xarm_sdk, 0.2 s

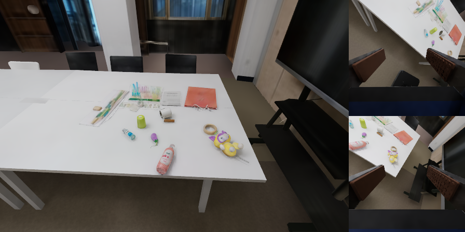R 327 -505 545, 78 -1 -62, 32 -86 41, 75. L 289 493 490, 57 1 -82, 49 -81 33, 75. Base. Camera 19 1 832, 80 -2 -60, -3 -100 0
right.set_servo_cartesian([327.5, -504.7, 545.1, 146.8, -41.9, 43.8])
right.set_gripper_position(850)
left.set_servo_cartesian([289.3, 493.4, 490.3, 158.2, -27.8, 41.5])
left.set_gripper_position(850)
base.move(0.0, 0.0, 0.0)

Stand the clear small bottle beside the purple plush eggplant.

left.set_servo_cartesian([289.3, 493.2, 490.2, 158.2, -27.8, 41.5])
base.move(9.1, 2.5, 0.0)
